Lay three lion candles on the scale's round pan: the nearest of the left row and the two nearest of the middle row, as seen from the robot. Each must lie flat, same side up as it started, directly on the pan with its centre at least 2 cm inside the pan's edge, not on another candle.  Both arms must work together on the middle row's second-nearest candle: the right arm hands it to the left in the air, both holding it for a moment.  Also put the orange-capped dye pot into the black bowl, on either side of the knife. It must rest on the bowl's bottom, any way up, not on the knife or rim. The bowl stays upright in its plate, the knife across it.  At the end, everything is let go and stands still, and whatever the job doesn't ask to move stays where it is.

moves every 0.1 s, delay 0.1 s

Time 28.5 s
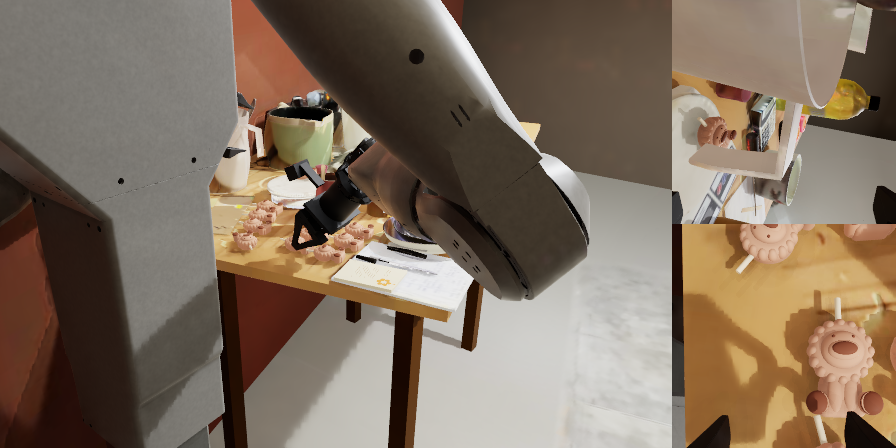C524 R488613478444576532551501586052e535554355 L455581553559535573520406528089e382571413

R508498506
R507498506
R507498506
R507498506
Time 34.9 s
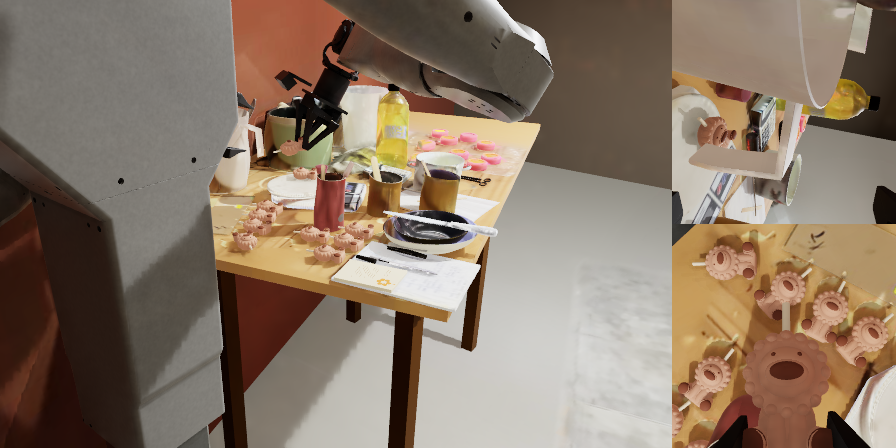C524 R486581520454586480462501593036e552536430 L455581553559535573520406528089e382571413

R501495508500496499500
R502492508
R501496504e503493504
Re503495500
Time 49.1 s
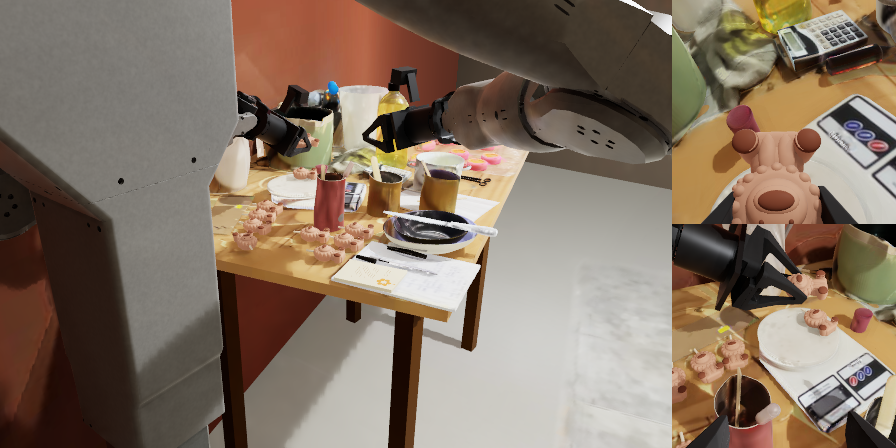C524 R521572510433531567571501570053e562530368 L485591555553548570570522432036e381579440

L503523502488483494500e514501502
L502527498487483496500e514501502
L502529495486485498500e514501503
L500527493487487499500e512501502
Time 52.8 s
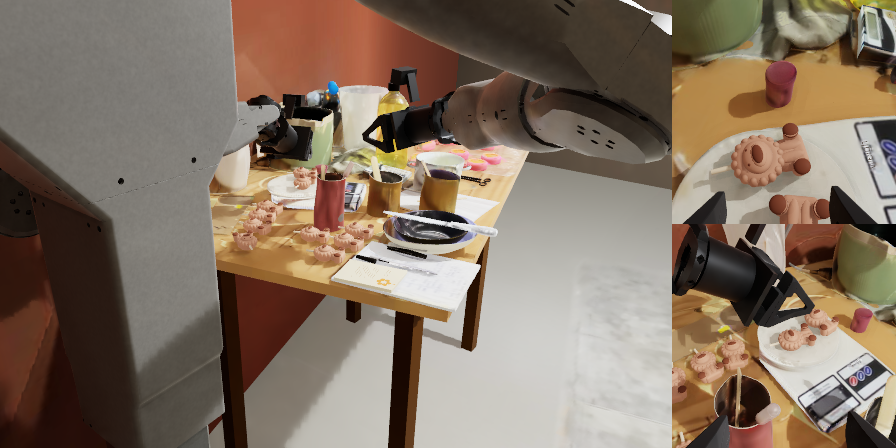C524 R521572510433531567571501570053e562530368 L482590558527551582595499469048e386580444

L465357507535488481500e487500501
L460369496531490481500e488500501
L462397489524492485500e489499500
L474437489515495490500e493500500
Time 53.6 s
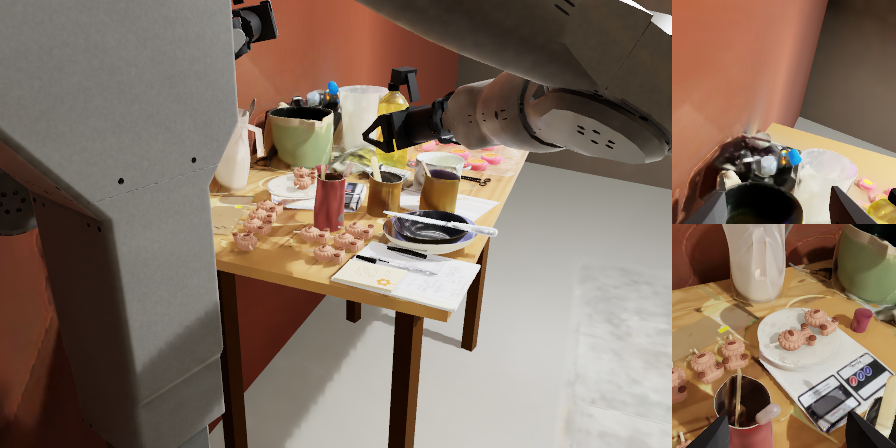C524 R521572510433531567571501570053e562530368 L464524559515491598596480483048e381580445

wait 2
R494504498498501499500
R488508496497503498500
R478514492495504496500
R469519487493504496500
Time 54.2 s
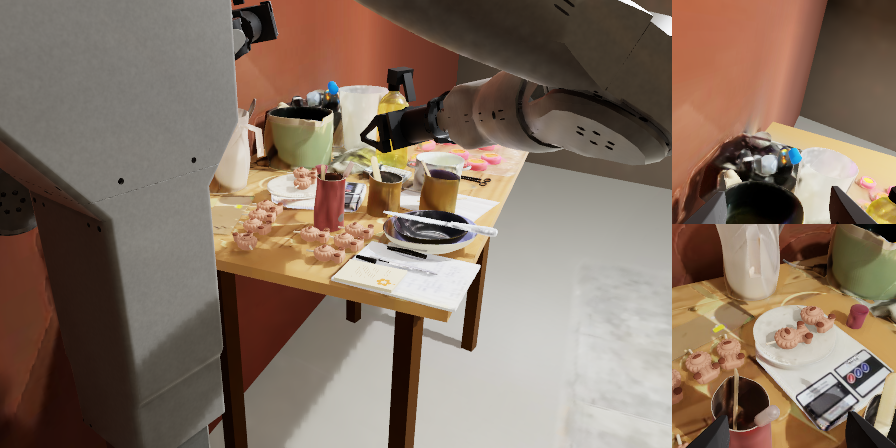C524 R519573511436533569574501568053e561530367 L464524559516491598597480483048e381580445

R470519486493503496500
R471518487494503496500
R472518488494505496500
R469520487493505496500
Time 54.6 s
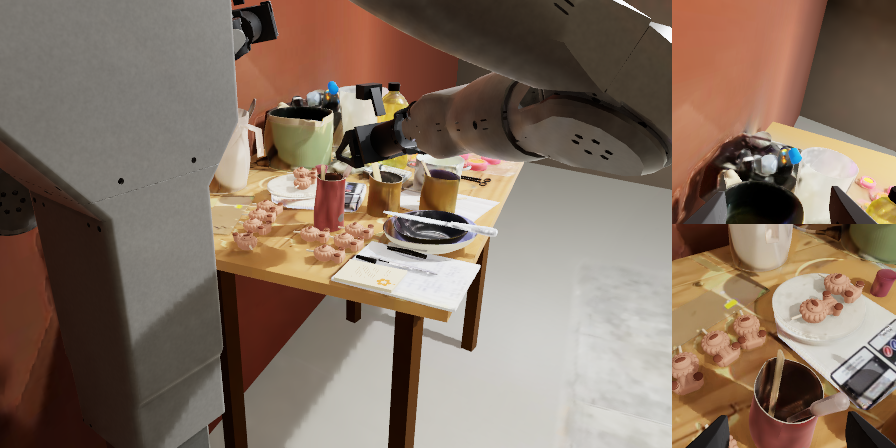C524 R508581506443543570578502563053e560532365 L464524559516491598597480483048e381580445

R465520485493504496500
R465520486493504496500
R466518488494504496500e485519497
R466519489493504496500e483521498
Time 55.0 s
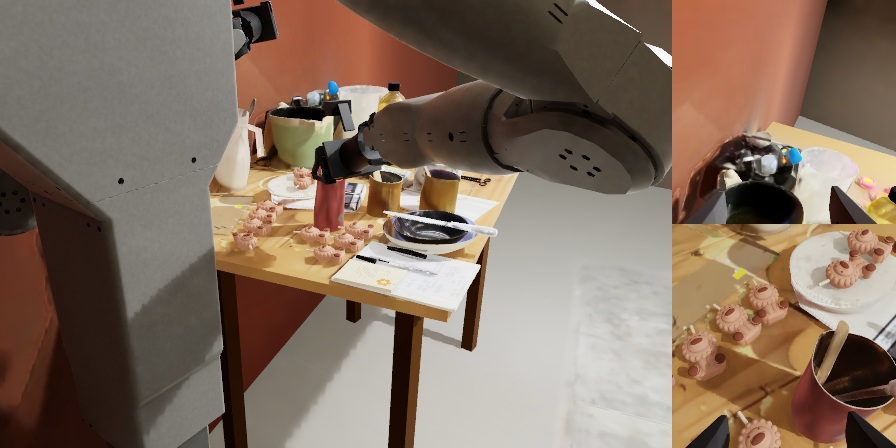C524 R497589501451554569583503556053e556536363 L464524559516491598597480483048e381580445

R464521487493504497500
R464519487493504497500
R466518488494505496500
R466518489494505496500
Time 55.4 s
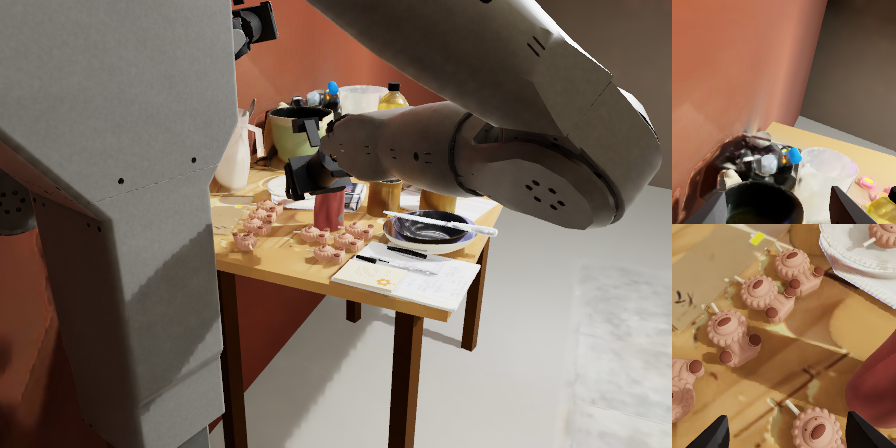C524 R485597496460563566587502550053e550543363 L464524559516491598597480483048e381580445

R464518488493504497500
R476510493496502499500
R480508495497502499500
R482510494496502497500
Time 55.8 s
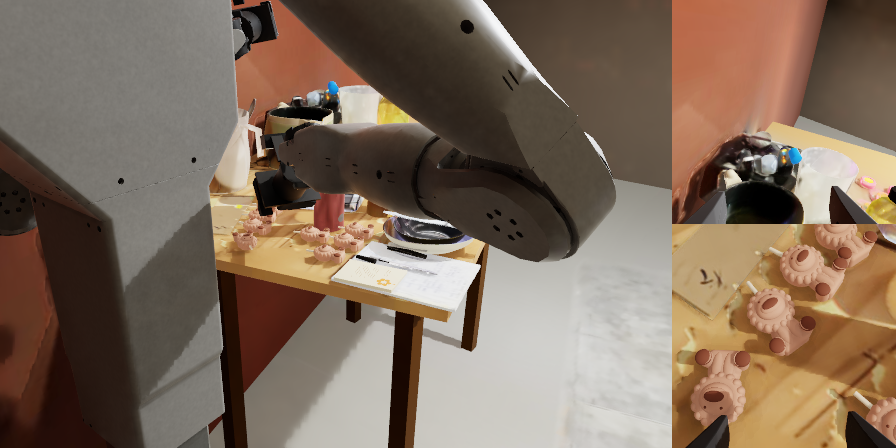C524 R474604492466570563589503545053e543550363 L464524559516491598597480483048e381580445

R483511494496503497500
R481506496498502499500
R483507494497501499500
R488506495
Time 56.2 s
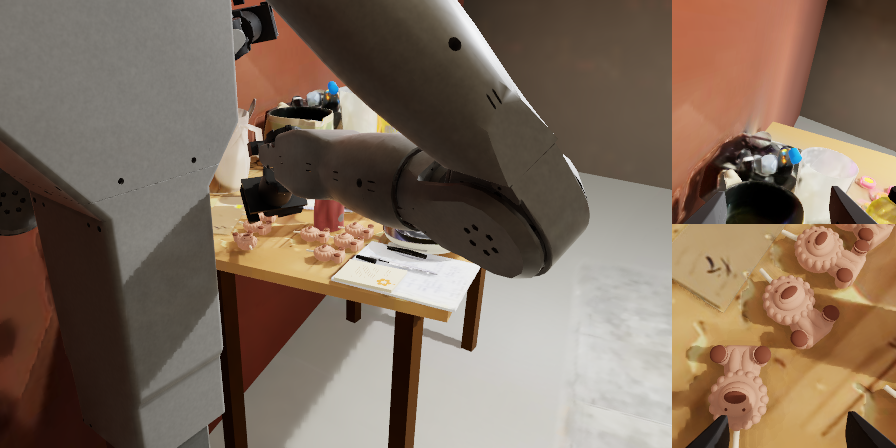C524 R469607490471574561591501542053e539554364 L464524559516491598597480483048e381580445

R492503498499501499500
R494503499
R493504498498501499500e502501507
R492504498e503500509
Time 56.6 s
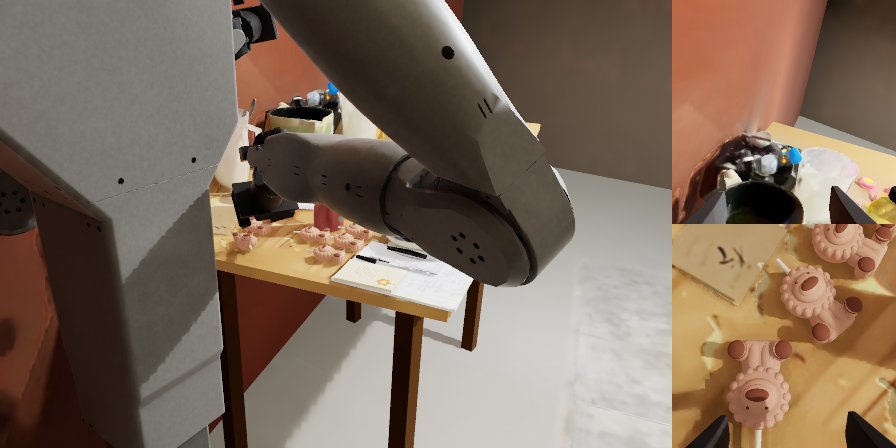C524 R466609489473575560592501540053e537556364 L464524559516491598597480483048e381580445

R493503498498500499500
R501499504
R501498503
hold
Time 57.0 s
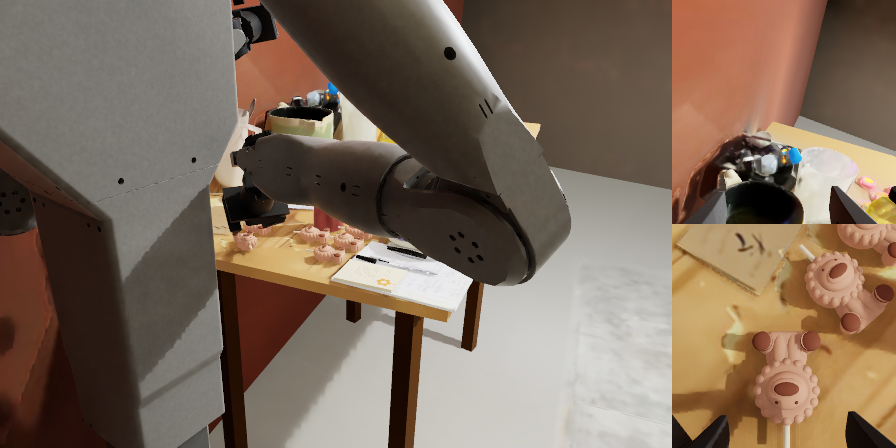C524 R463610487473577558592502540053e537557366 L464524559516491598597480483048e381580445

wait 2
R498507507501501499500
R494513512
R494511511
R494509509
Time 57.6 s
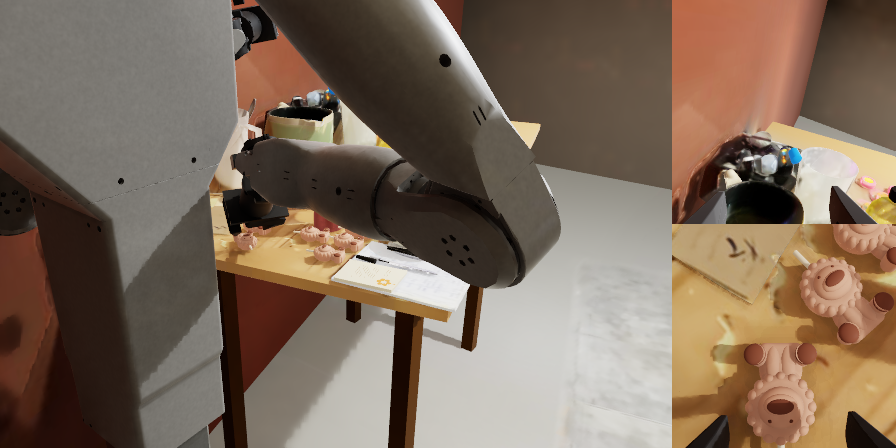C524 R462613490475577558592501539053e535559368 L464524559516491598597480483048e381580445

R496509509
R498510509e503502514
R498507506e506499513
R499503507
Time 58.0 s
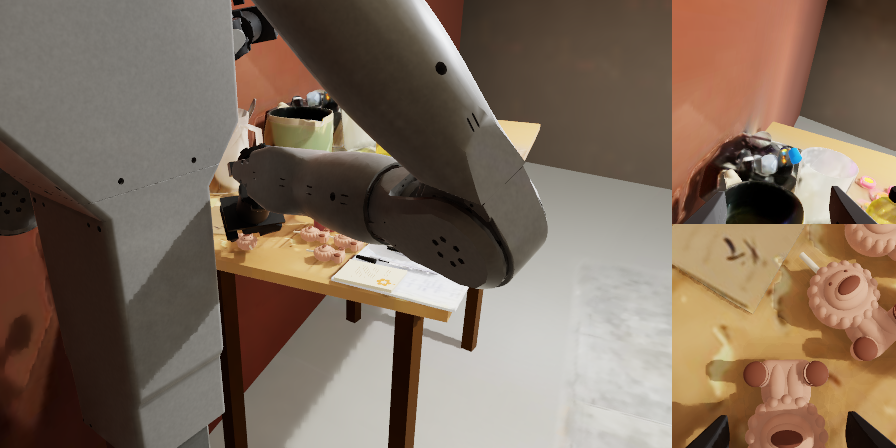C524 R460617492474577558592501540053e534560371 L464524559516491598597480483048e381580445

R502503508
R500505507
R498506506
R498506506
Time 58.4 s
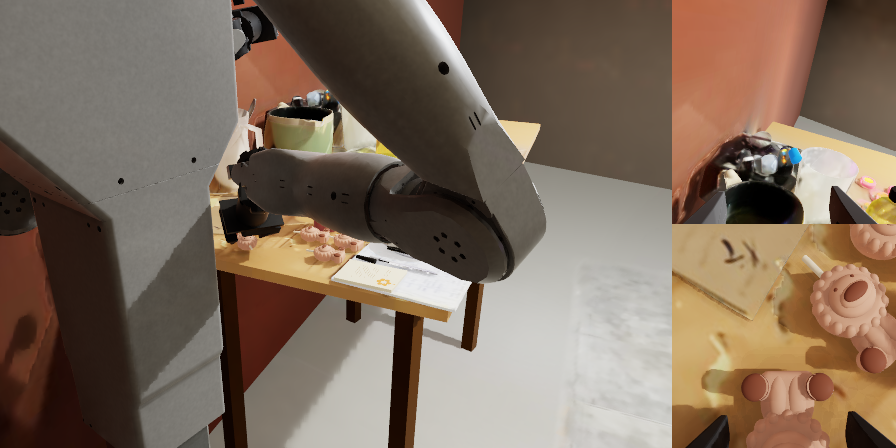C524 R460619494474577558592501539053e535560374 L464524559516491598597480483048e381580445

R498504506e504499511
R499502504500501500495e506498509
R501499503500501500495
R503498504501501499490
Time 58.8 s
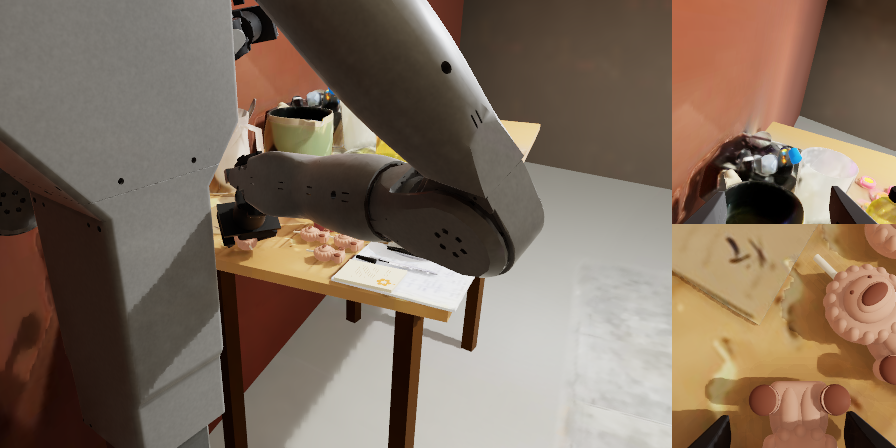C524 R458621495474577558592501539050e535561376 L464524559516491598597480483048e381580445

R501500501500500500490
R500500501500500500490
R500500501500500500490
R500500500500500500490
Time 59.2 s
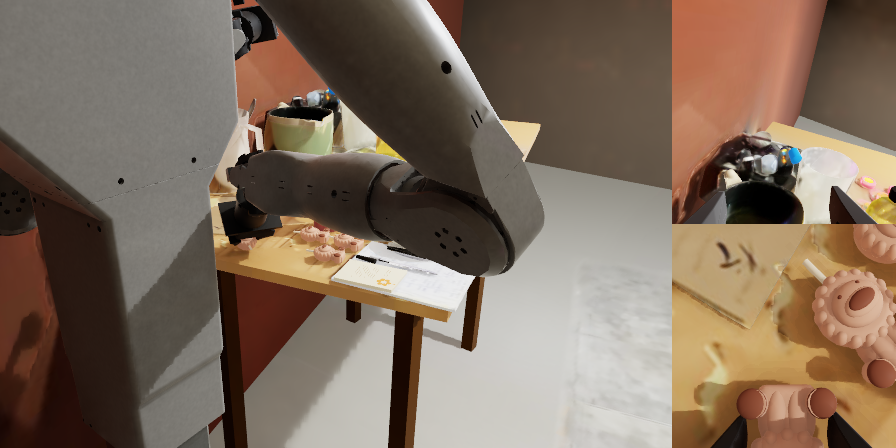C524 R459620495475577559592501539036e535560376 L464524559516491598597480483048e381580445

R500500500500500500490
R501500500500500500495
R500500500500500500495
R500500500500500500495
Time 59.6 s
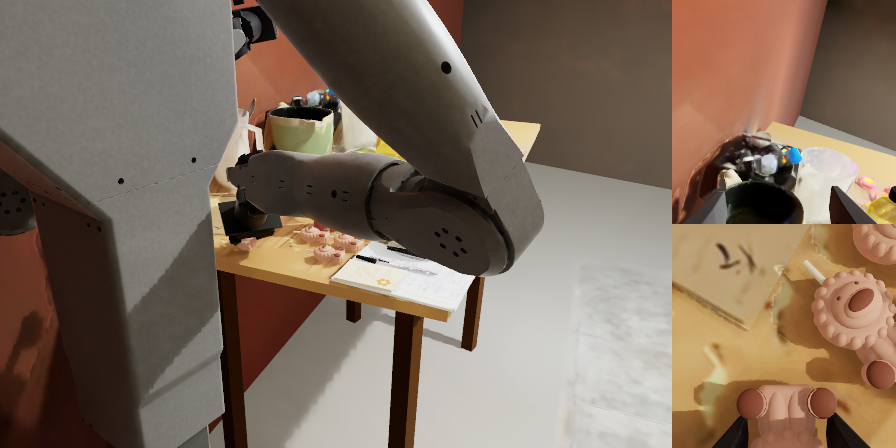C524 R459620495475577559592501539036e535561376 L464524559516491598597480483048e381580445

R500500500500500500505
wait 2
R500494500
R500488500
R502478505
R503468510
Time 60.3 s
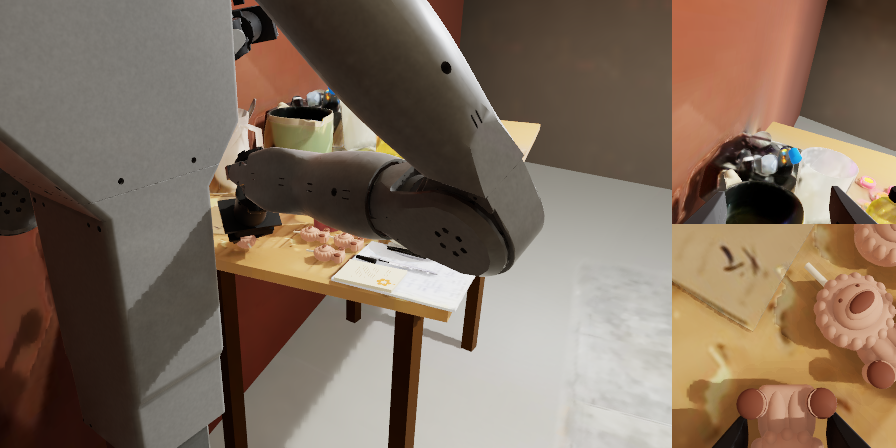C524 R459618495475578558592501539036e536560377 L464524559516491598597480483048e381580445

R508470521501499500500e513493520
R510475530501498500500e515492529
R512481532502497499500
R512483534502498499500
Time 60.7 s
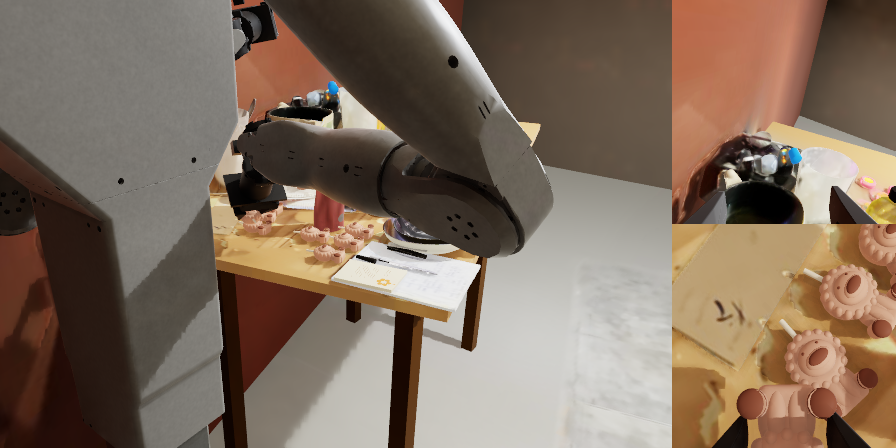C524 R461608502473577558592501540036e539558383 L464524559516491598597480483048e381580445

R510486533501498499500
R510487535500498499500e512490536
R509486535500497500500e514486538
R514482540501497499500
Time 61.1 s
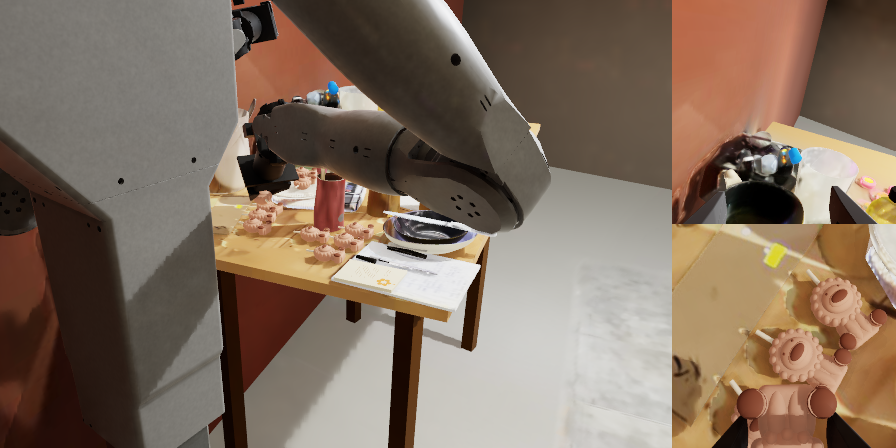C524 R465604514472577557590502543036e542556394 L464524559516491598597480483048e381580445

R516481542
R514485539501498499500
R509490536500497500500e511481537
R510492535500497500500e513478537
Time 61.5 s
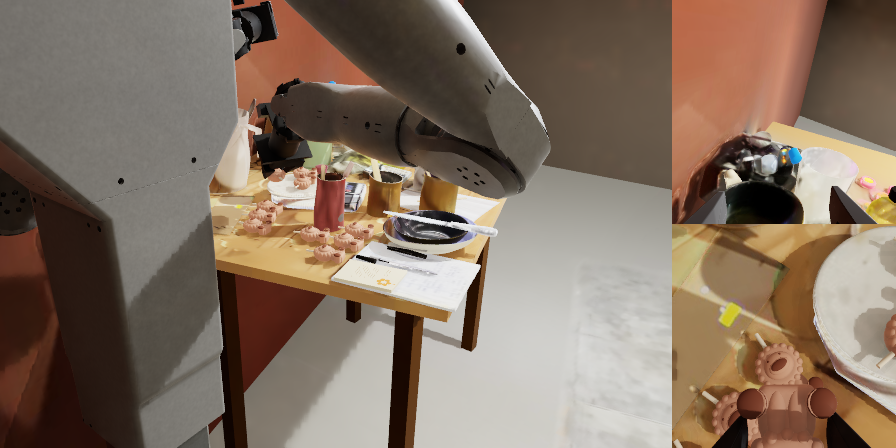C524 R470598529470577557589501546036e546552407 L464524559516491598597480483048e381580445

R512494535
R513495533
R508500524501499499500
R503503516e505486520
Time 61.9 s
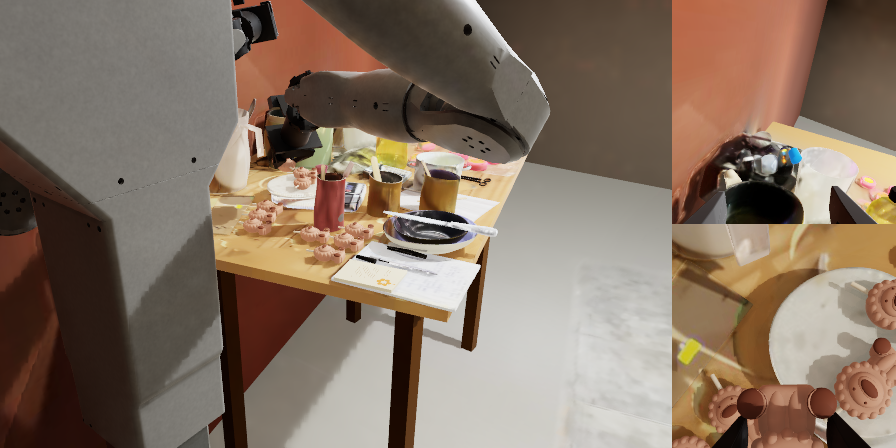C524 R475596541469577557588500547036e549546419 L464524559516491598597480483048e381580445

R502504512e507485518
R503500510
R506494514
R504497511501499500500
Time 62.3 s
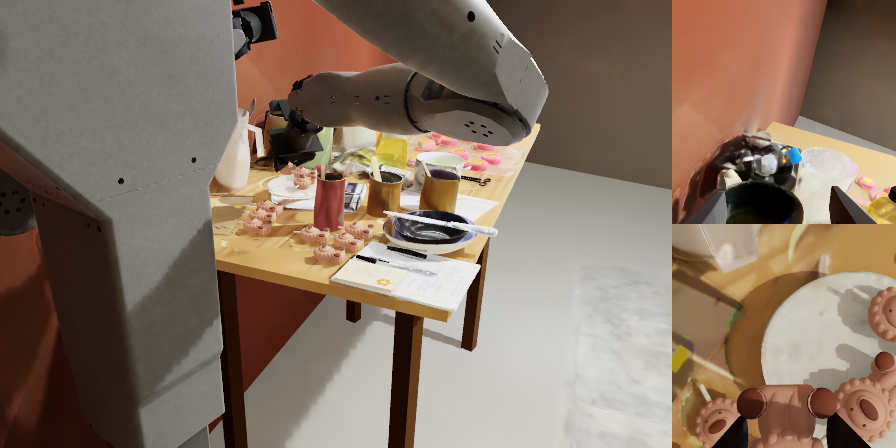C524 R475599544468577555587501549036e550542424 L464524559516491598597480483048e381580445

R502502508e504490511
R502503507e504489512
R503500509
R502497508
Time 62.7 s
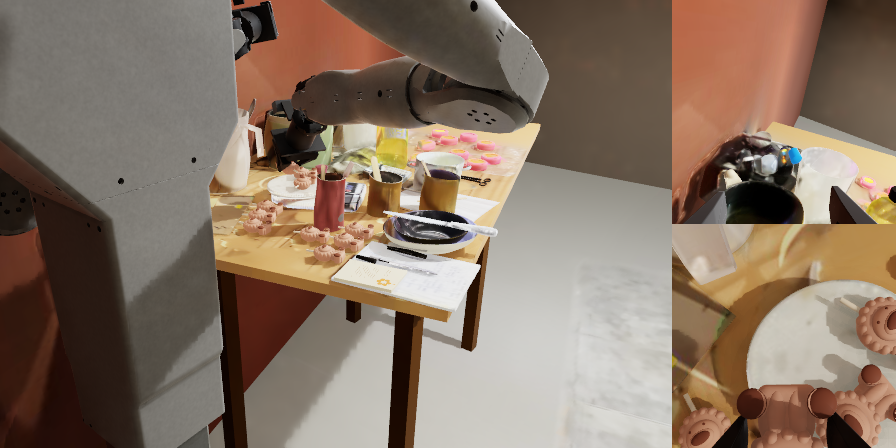C524 R476600547467577554587501550036e551539427 L464524559516491598597480483048e381580445

R500498504
hold
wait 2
R494506508
R490511516
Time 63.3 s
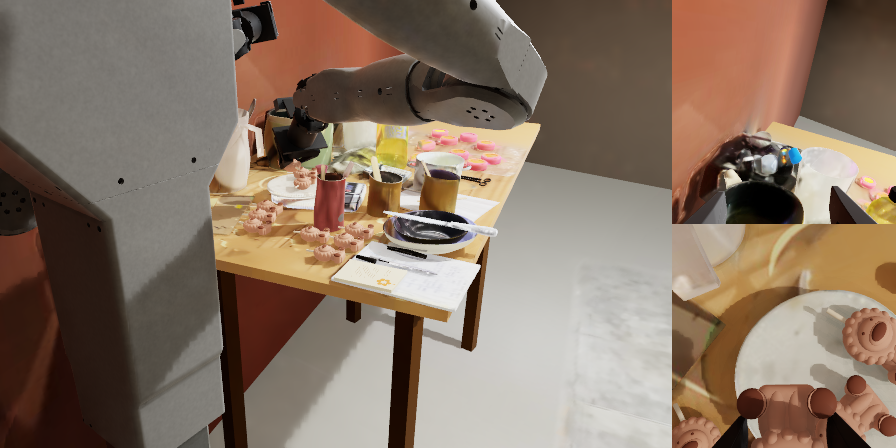C524 R477600549468577555587501550036e550539429 L464524559516491598597480483048e381580445

R487513522
R486510519
R490509513
R496510508
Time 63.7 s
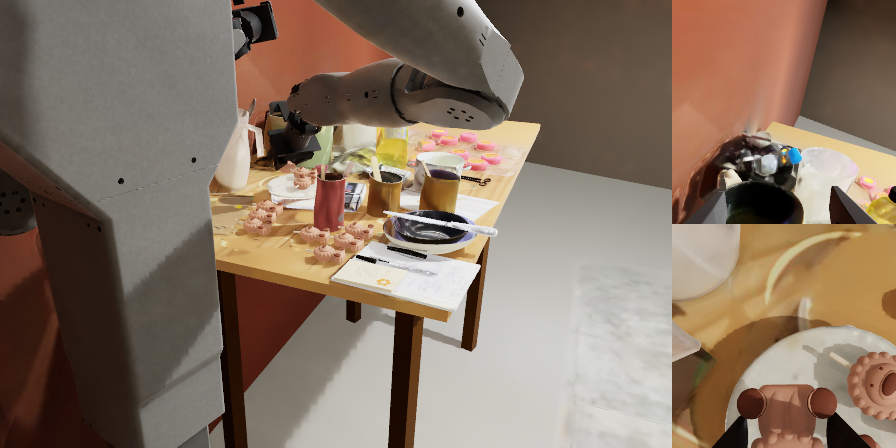C524 R472603557467577555587501550036e546541435 L464524559516491598597480483048e381580445

R499511504
R501512501
R501508500
R499508500
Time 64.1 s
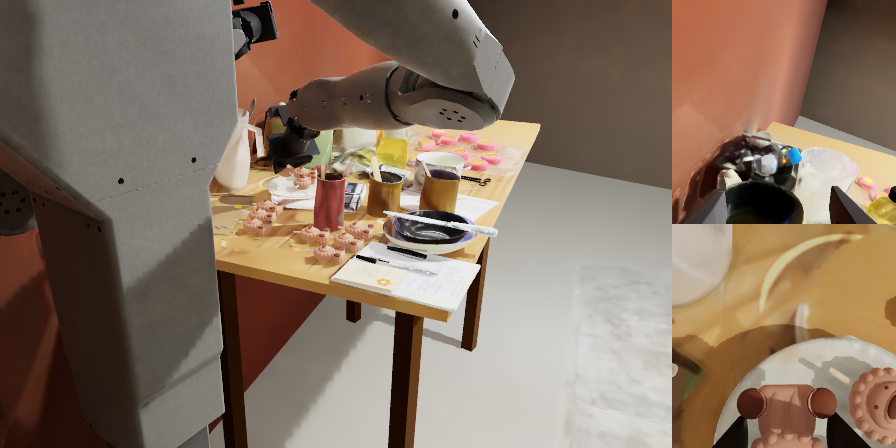C524 R472606559468577556587501549036e544541437 L464524559516491598597480483048e381580445

R498507500
R498508501
R499509500
R500508500
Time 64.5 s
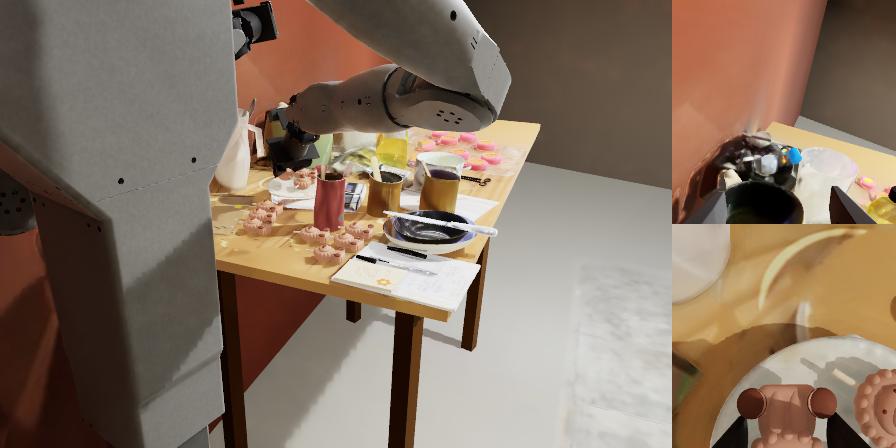C524 R472609559468576556587501549036e543542437 L464524559516491598597480483048e381580445

R499505500500499499514
R499503500500499499512
R499501500500500500508
hold
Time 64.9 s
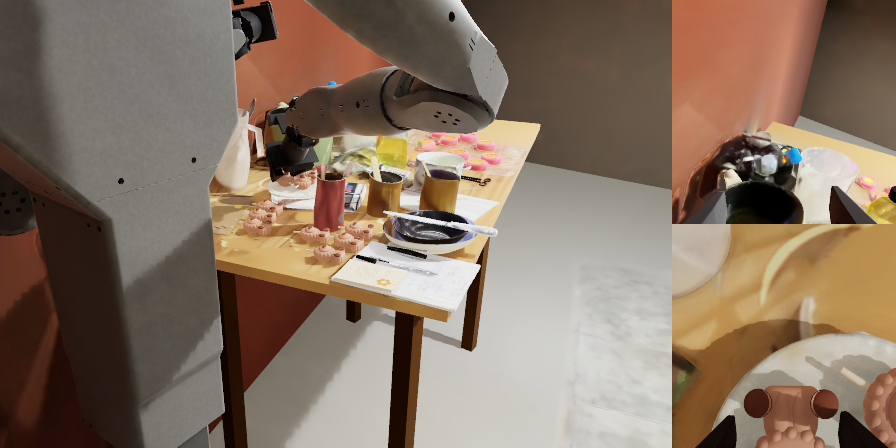C524 R471611559468577555587500550047e542542438 L464524559516491598597480483048e381580445

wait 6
R502496496
R504492493
R508482487
R514474483
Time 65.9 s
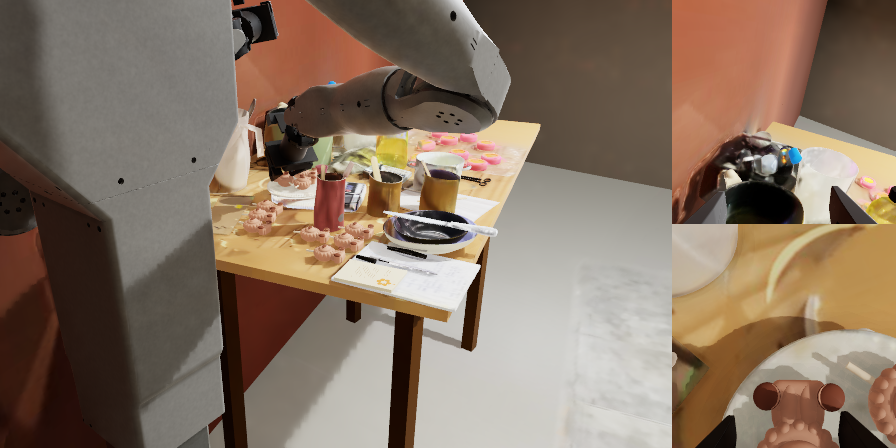C524 R471609557467577555586500550047e544542436 L464524559516491598597480483048e381580445

R522465483501499500500
R529462485501498500500
R543462489502495500495
R552463492503494501495
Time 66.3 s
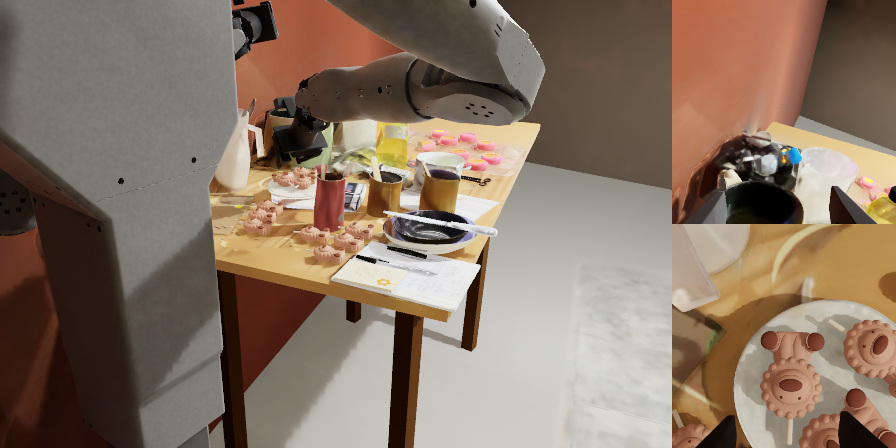C524 R478598550464576554585502553046e552536429 L464524559516491598597480483048e381580445

R552470494504494500490
R548477494503496499490
R539482492502495500490
R524488495501497500490
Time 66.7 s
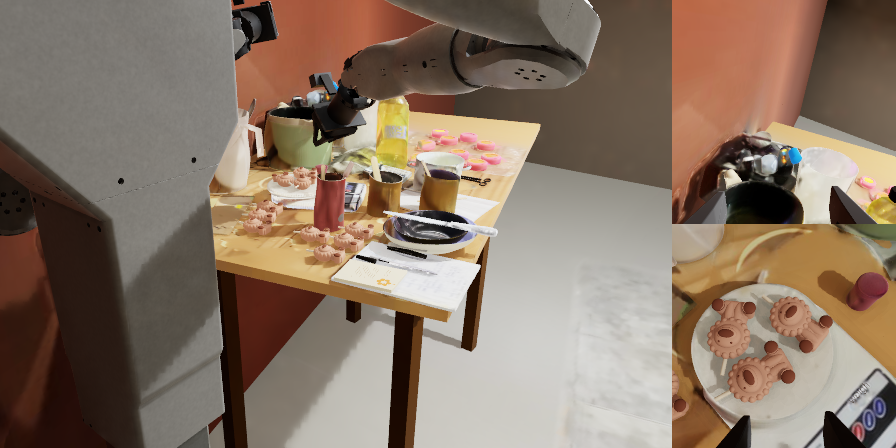C524 R496586548459573554580501560031e563525422 L464524559516491598597480483048e381580445

R522489496501497500490
R521488496502497500490e507494488
R521489495501497501490e506494487
R523491496501499500492
